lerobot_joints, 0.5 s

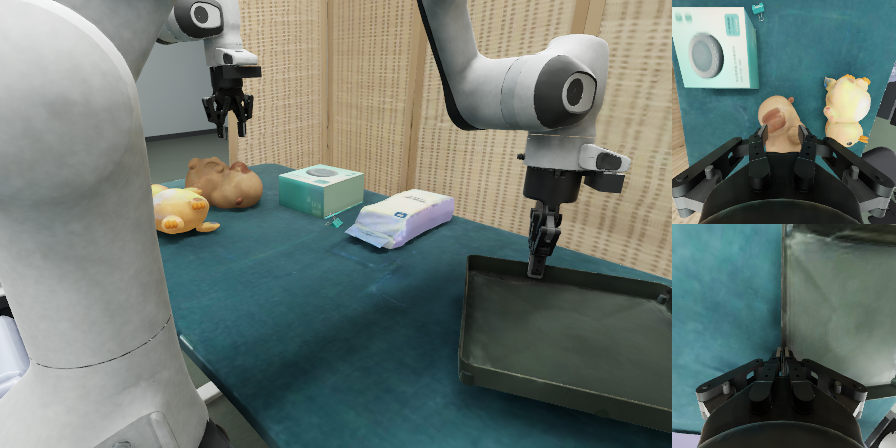R joints -13 30 -3 -112 -6 135 8, 563 -428 65, -14 -6 -99, -89 -43 15, 4. L joints 9 -6 -2 -140 0 134 48, 466 307 203, 0 0 -100, -100 -8 0, 48. Camera -55 -596 364, 65 66 -38, 71 -70 0
{"right_j1.pos": -13.5, "right_j2.pos": 30.1, "right_j3.pos": -2.7, "right_j4.pos": -111.7, "right_j5.pos": -5.7, "right_j6.pos": 135.0, "right_j7.pos": 8.0, "right_grip.pos": 5, "left_j1.pos": 9.1, "left_j2.pos": -5.8, "left_j3.pos": -2.1, "left_j4.pos": -140.3, "left_j5.pos": -0.4, "left_j6.pos": 134.4, "left_j7.pos": 47.6, "left_grip.pos": 57}

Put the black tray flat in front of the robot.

{"right_j1.pos": -9.9, "right_j2.pos": 26.2, "right_j3.pos": -1.7, "right_j4.pos": -116.4, "right_j5.pos": -5.5, "right_j6.pos": 135.9, "right_j7.pos": 14.5, "right_grip.pos": 0, "left_j1.pos": 9.1, "left_j2.pos": -5.8, "left_j3.pos": -2.1, "left_j4.pos": -140.3, "left_j5.pos": -0.4, "left_j6.pos": 134.4, "left_j7.pos": 47.6, "left_grip.pos": 57}
